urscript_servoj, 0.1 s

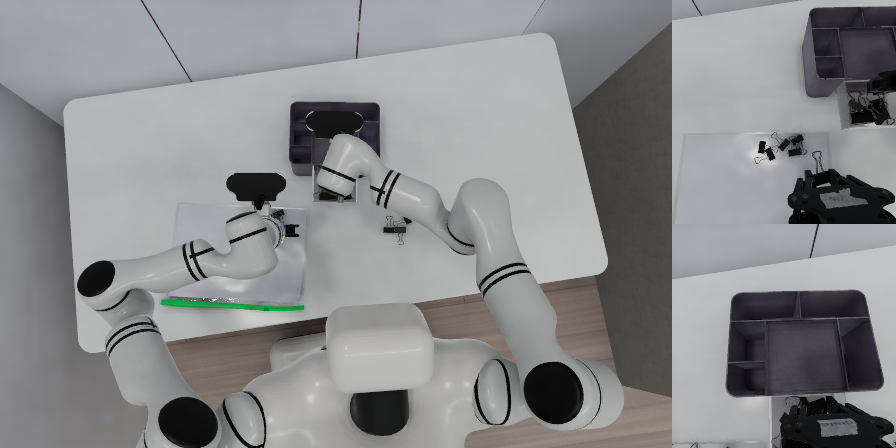R joints 80 116 -127 -47 48 76 69, 421 -20 94, 25 -4 -97, -14 -99 0, 26. L joints -52 -91 -47 -107 -50 88 111, 309 122 124, 20 -3 -98, -14 -99 0, 24. Camera 119 28 1183, 17 -2 -98, -13 -99 0
servoj([1.3962, 2.0251, -2.2084, -0.8249, 0.8451, 1.3228, 1.1986]) # right
rq_move(148) # right
servoj([-0.8998, -1.5921, -0.8256, -1.8698, -0.8782, 1.5399, 1.9312]) # left
rq_move(155) # left

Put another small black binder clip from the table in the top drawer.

servoj([1.3958, 2.0251, -2.2085, -0.8263, 0.8448, 1.3228, 1.1986]) # right
rq_move(185) # right
rq_move(255) # left
